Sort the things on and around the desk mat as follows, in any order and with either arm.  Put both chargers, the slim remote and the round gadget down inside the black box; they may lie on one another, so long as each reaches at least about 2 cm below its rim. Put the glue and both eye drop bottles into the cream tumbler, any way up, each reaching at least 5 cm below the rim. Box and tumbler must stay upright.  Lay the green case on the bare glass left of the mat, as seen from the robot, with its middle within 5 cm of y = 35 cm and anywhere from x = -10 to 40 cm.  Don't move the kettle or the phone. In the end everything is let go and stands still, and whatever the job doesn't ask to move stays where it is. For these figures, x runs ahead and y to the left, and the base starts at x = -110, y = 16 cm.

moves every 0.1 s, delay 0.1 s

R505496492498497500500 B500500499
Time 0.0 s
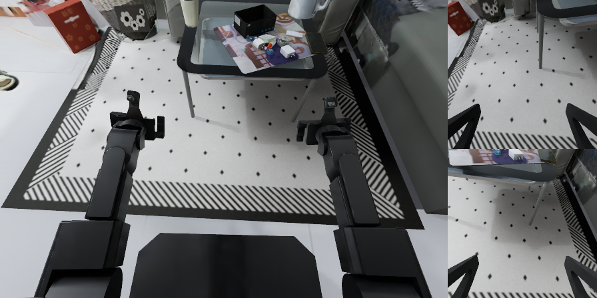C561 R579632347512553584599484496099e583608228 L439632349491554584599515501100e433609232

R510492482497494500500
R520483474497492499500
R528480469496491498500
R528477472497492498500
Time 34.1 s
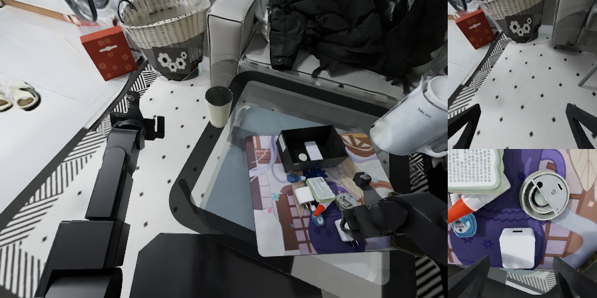C560 R587636270501600501599499514072e639552229 L438629352492554584599515500100e432606234

R497502497
R499501498
hold
hold
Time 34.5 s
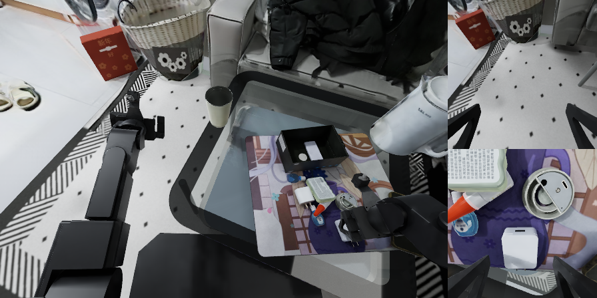C560 R586636269501600501599499514072e639553229 L438629352492554584599515500100e432606234

R499508498
R498515497499499500500
R500519496
R501517499
R503514500
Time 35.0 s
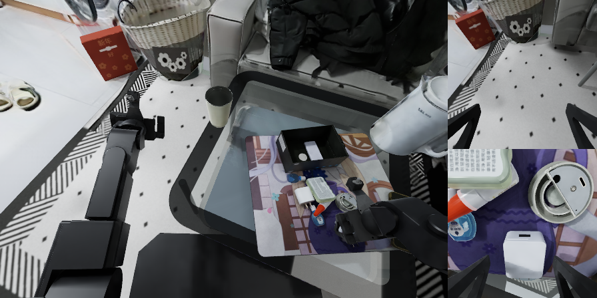C560 R586642268500600500599500515072e638556229 L438629352492554584599515500100e432606234

R502511500
R502507500500500500460
R502503500500500500460
R501501500500500500473
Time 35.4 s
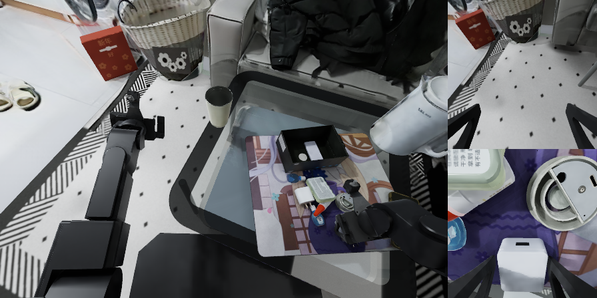C560 R586644268500600500599500516044e637557229 L438629352492554584599515500100e432606234

R501500500500500500489
R501501500500500500489
R501501500500500500489
R501488501
R500476501
R495461513
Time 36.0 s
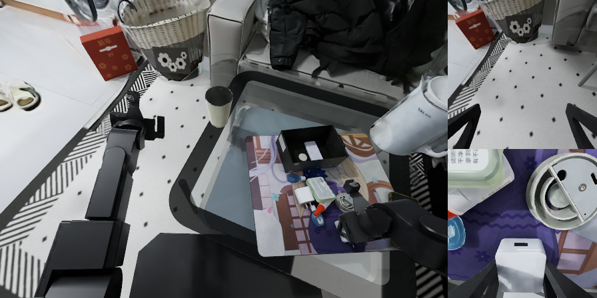C560 R585643267500600498599500515044e637556230 L438629352492554584599515500100e432606234

R492452526
R489458542505500500490
R487468546506500501490
R485477545505501501490
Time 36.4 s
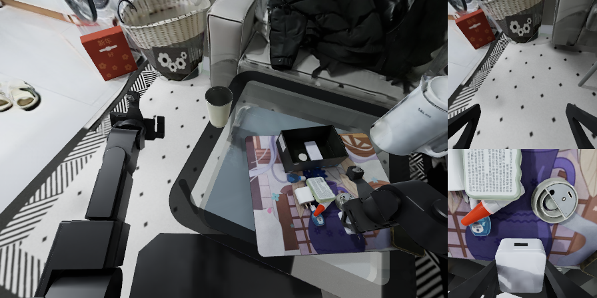C560 R583630275502600496599499516044e637555234 L438629352492554584599515500100e432606234

R486486531504501502490
R489488533504501501490
R493488533
R487485546504501500490e489501535
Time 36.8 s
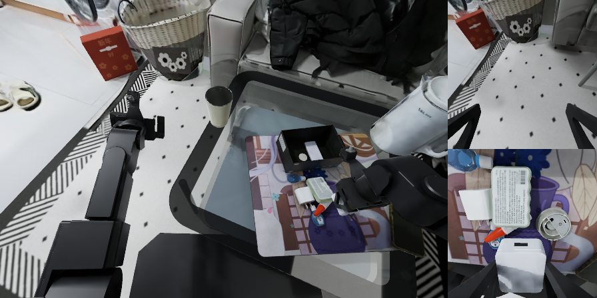C560 R578625286501600498599500515044e635558241 L438629352492554584599515500100e432606234

R490490532e493495530
R492491527
R491491529
R484488539
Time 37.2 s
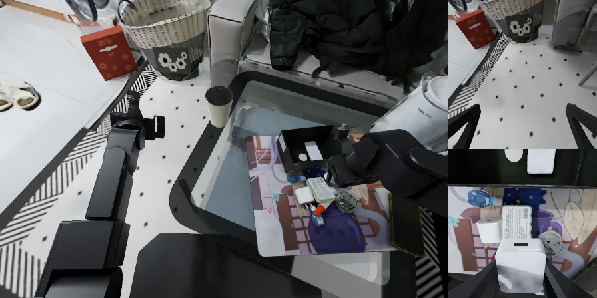C560 R574622297501600498599500515044e631558252 L438629352492554584599515500100e432606234

R490489531e492489530
R492490529e493484531
R493488531
R490486540
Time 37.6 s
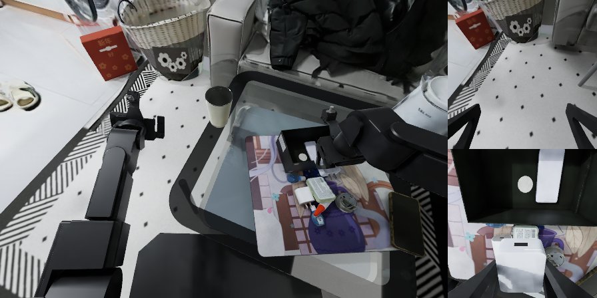C560 R570619308501600499599499515044e627556263 L438629352492554584599515500100e432606234

R488490529
R490497527e488487526
R491502530e486485529
R492499536
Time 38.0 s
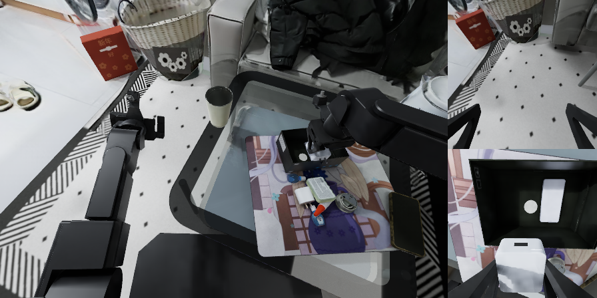C560 R565618319501600499599500515044e622555271 L438629352492554584599515500100e432606234

R492511526
R496527515
R501535506e490505508
R501536499498502500490e491505506
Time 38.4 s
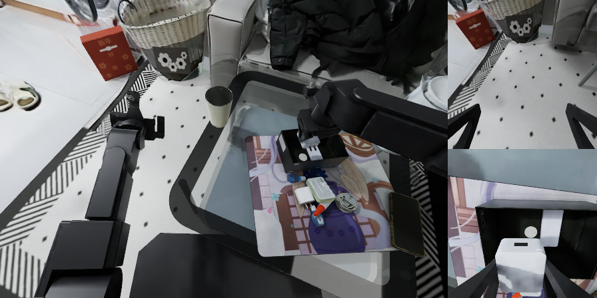C560 R562626326499600501599501515044e617555277 L438629352492554584599515500100e432606234

R505520500
R502513503
R499516502
R499519499
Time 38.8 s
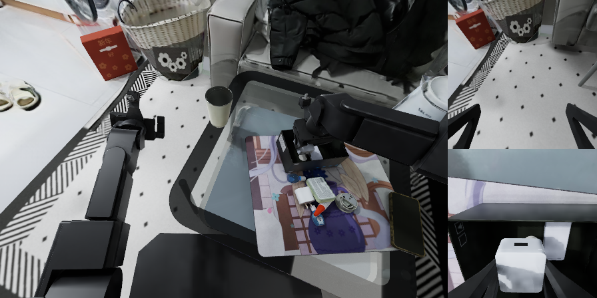C560 R563633327501600502599499515044e615557278 L438629352492554584599515500100e432606234

R500515498
R501510500
R500509501
R499509500
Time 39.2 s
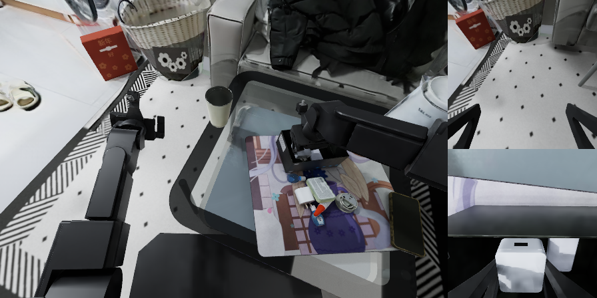C560 R563638327501600501599499515044e613560278 L438629352492554584599515500100e432606234

R499509499
R500508499
R500508500
R499507500
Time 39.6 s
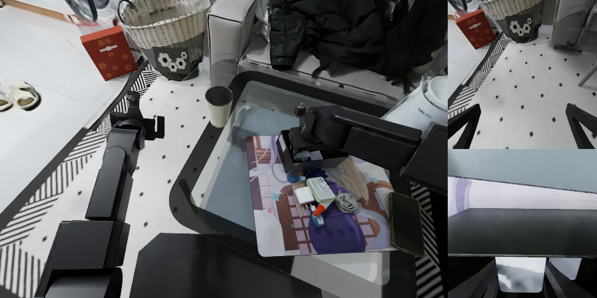C560 R563641327501600501599499515044e612561278 L438629352492554584599515500100e432606234

R499504499
hold
hold
hold
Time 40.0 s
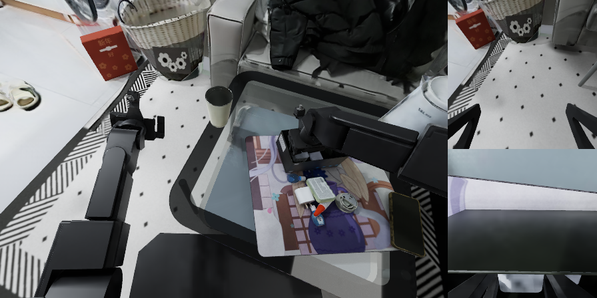C560 R563642327501600501599499515044e612562278 L438629352492554584599515500100e432606234

R499500500499501501514
R499499500500501500512
R500499501500501500510
hold
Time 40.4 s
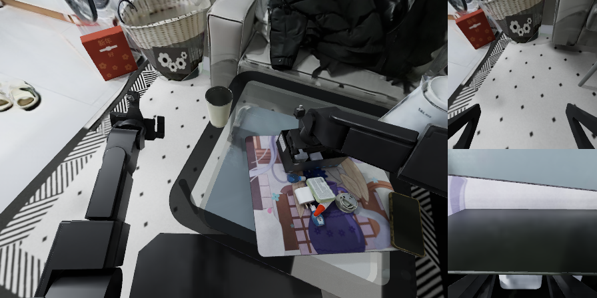C560 R563643326500600500599499514055e612562278 L438629352492554584599515500100e432606234

hold
hold
R499487501
R499475501
R498461503
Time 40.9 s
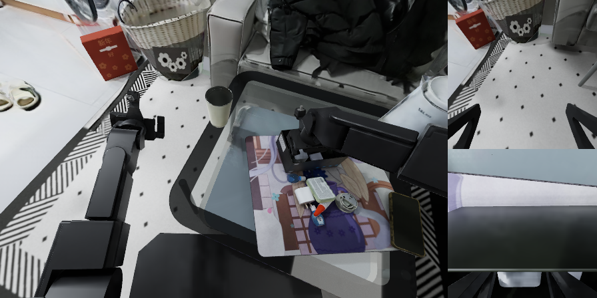C560 R562641325501600498599500513055e613560278 L438629352492554584599515500100e432606234

R498450506503498501500
R506448505503498500500
R508449502503498500500
R513459491503491501506
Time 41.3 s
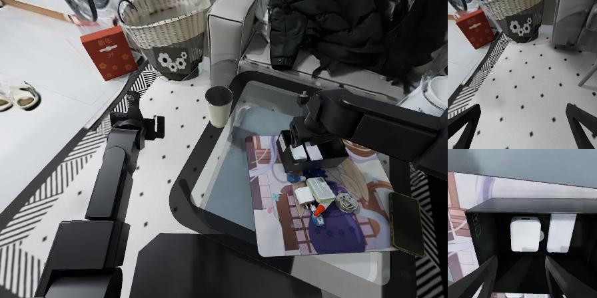C560 R561624325500600498599500515055e617553279 L438629352492554584599515500100e432606234

R519467481503485501506e531464485
R529485472501484499510e532467479
R530497471502482498507
R519502478501489499500
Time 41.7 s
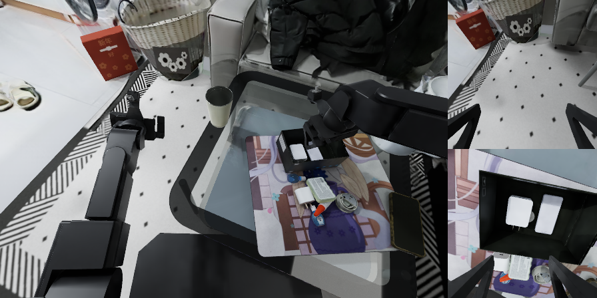C560 R568618318499600501593501537066e625544274 L438629352492554584599515500100e432606234

R519507475499489499507
R520509473500484500507
R523507475500489499500
R526508473499490498507
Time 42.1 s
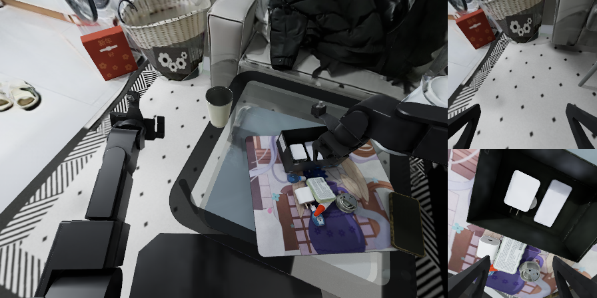C560 R574621309499600500585501552072e631541267 L438629352492554584599515500100e432606234

R521508473501485499507
R519507475500489499500
R523508472499489498500
R522508473500485499500
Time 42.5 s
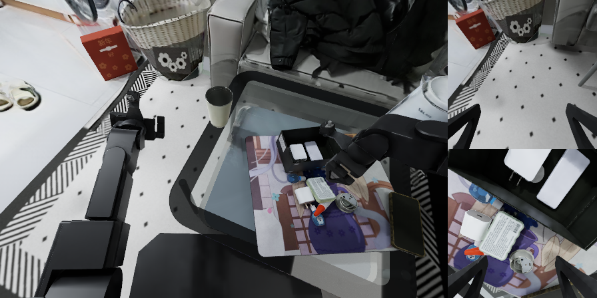C560 R580625302499600502573500568078e635538260 L438629352492554584599515500100e432606234

R520507474499490499500
R521510477499492498500
R515510481500489500500
R518512479499491499500
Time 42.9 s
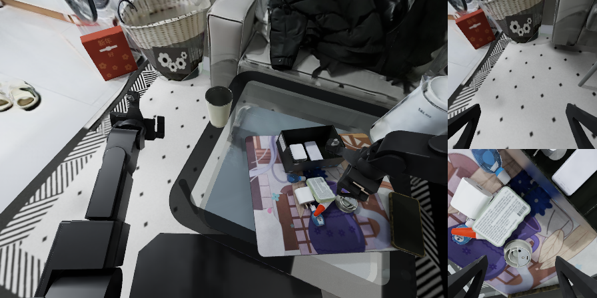C560 R584629293497600501560501580078e638535256 L438629352492554584599515500100e432606234

R521510482499494497500
R518506490500498497500
R513507494500500498500
R512509496500499498500
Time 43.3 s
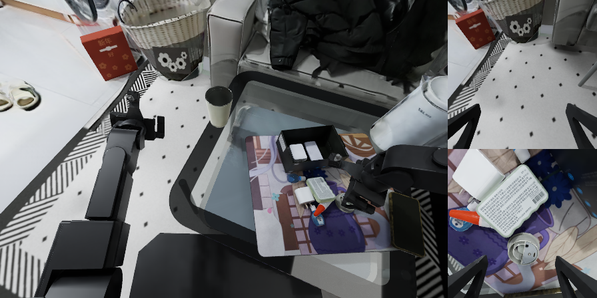C560 R586632289498600501555501583078e638535255 L438629352492554584599515500100e432606234

R512510495
R510509496
R509508496500499499500
R508508496
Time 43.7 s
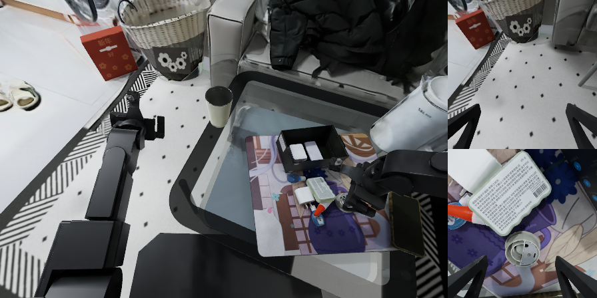C560 R589635288498600500554501584078e638536254 L438629352492554584599515500100e432606234

R509508497
R508506497
R507503498
R504501499
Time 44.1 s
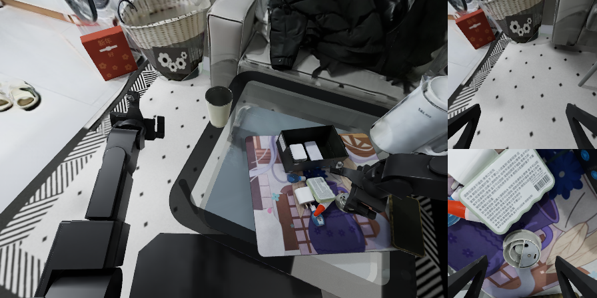C560 R590637287499600500554501584078e638536254 L438629352492554584599515500100e432606234

R505501499
R504501499
R505501499
R504501499
R505501499
R504501499
R505501499
R504501499
R504501499
R504501499
R504501499
R504501499
R504501499
R503501499
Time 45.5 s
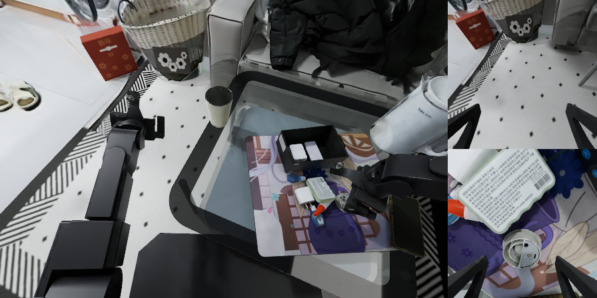C560 R590637287499600500554500584078e638536254 L438629352492554584599515500100e432606234

R503500499
R502500499
R502500500
R502500500
R502500500
R502500500
R502500500
R502500500
R502499500
R503506498
R503513497
R503517496
R499516499
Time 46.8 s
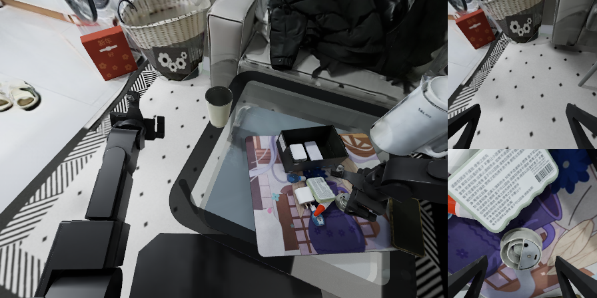C560 R592641286500600500554500584078e638538254 L438629352492554584599515500100e432606234

R497512502
R498510501
R499506500500499499460
R499502500500499499460
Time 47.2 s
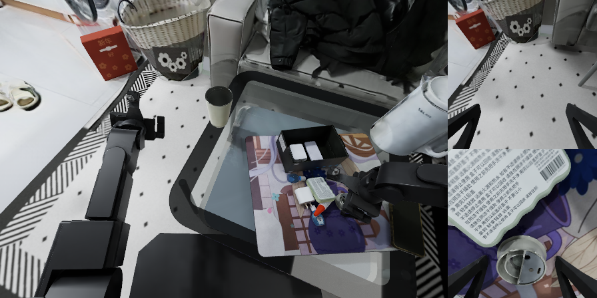C560 R592645286500600500554500584064e637540256 L438629352492554584599515500100e432606234

R497500501501499500473
R498501501500500501485
R498501500500500501485
R498501500500500500485
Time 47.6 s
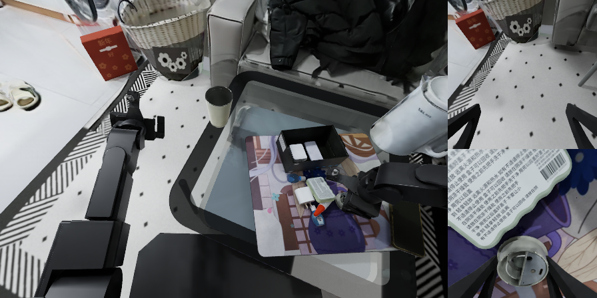C560 R592644286500600501554499584053e637540256 L438629352492554584599515500100e432606234

R498490500
R497479501
R494464509501496502490
R491452520502493503490
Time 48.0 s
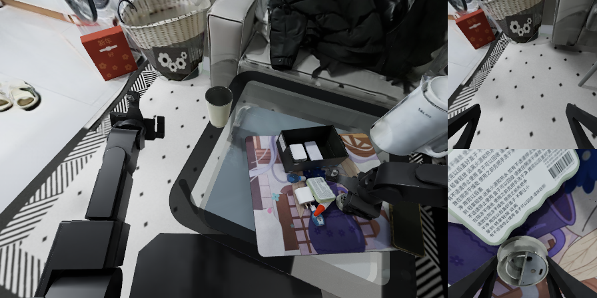C560 R590641285501600497550502586053e637538256 L438629352492554584599515500100e432606234

R491453534503489502490
R485458545504485502490
R484466548505485502490
R484474549504486502490e490500520
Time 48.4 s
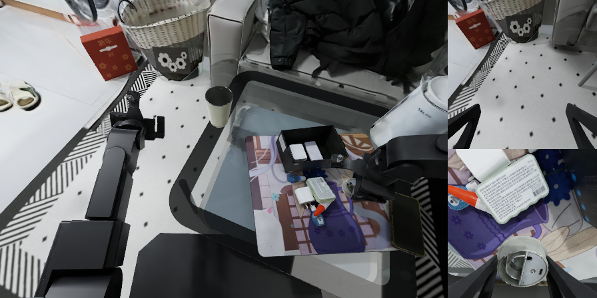C560 R588627295501600497532503595053e637533258 L438629352492554584599515500100e432606234

R488482539503490501490e492503515
R490482540504491502490
R490479540503488501490
R490479541505491501490
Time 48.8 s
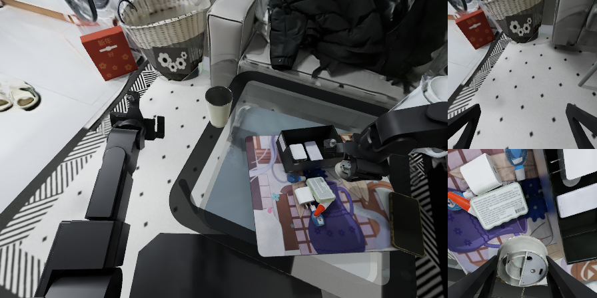C560 R585622305501600495514504599053e634533265 L438629352492554584599515500100e432606234

R488479542505490501490
R490480539503487501490
R490481539504490501490
R490493538504491501490
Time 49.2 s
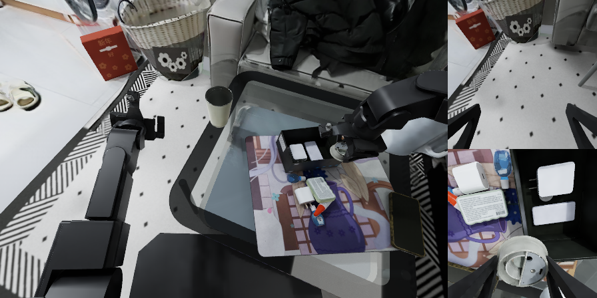C560 R582617317500600497498503600053e628532274 L438629352491554584599515500100e432606234

R491504536503488501490
R491514531502493501490
R492519523502498501490
R498523511
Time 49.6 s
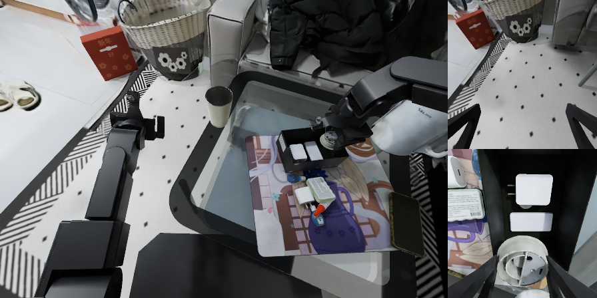C560 R580623327501600500485500599053e622535281 L438629352491554584599515500100e432606234

R499527503
R496515503e496515499
R495511506e496513500
R494510508503501502490
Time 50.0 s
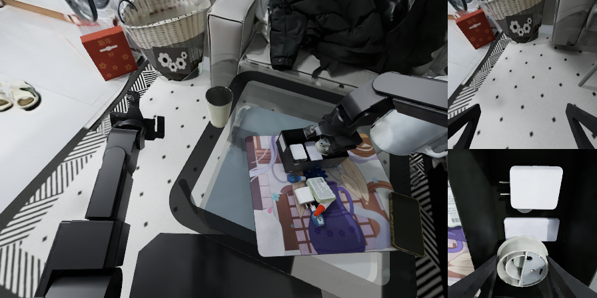C560 R581632326502600498485502599053e619541282 L438629352492554584599515500100e432606234

R495512506
R494508505
R495505507
R496503507
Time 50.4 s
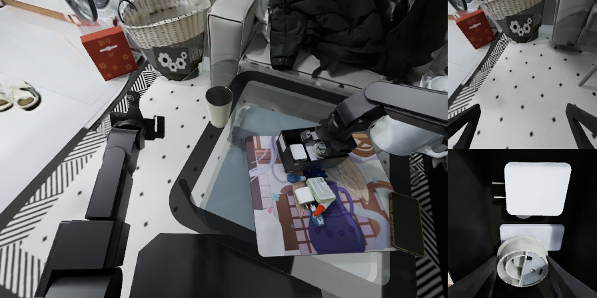C560 R580637326501600499485501599053e618544282 L438629352492554584599515500100e432606234

R496504506
R495505505
R495505505
R495505504
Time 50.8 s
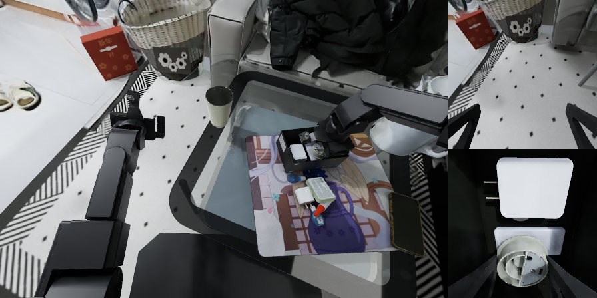C560 R580640326501600499486501599053e617545283 L438629352492554584599515500100e432606234

R496503504
R496500504
R496498504
R496498504
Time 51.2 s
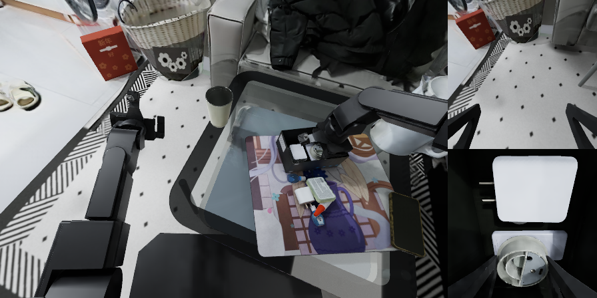C560 R580642327501600499486501599053e617546283 L438629352492554584599515500100e432606234

R496498504
R496498504
R496497504
R496497504
R496498504
R496498504
R496498504
R497497503
R497497503
R497497503
R497497503
R497497503
R497497503
R497498502
R497499501
R498499501
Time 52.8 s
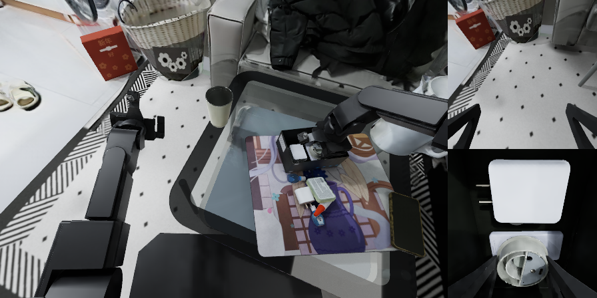C560 R580641327501600500486500599053e616546283 L438629352492554584599515500100e432606234

hold
hold
hold
hold
R500499500500500501514
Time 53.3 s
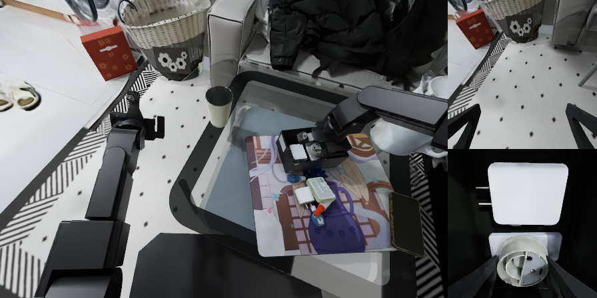C560 R580641327500600500486500599053e616546283 L438629352492554584599515500100e432606234

R500499500500500500510
R501500500500500500508
hold
hold
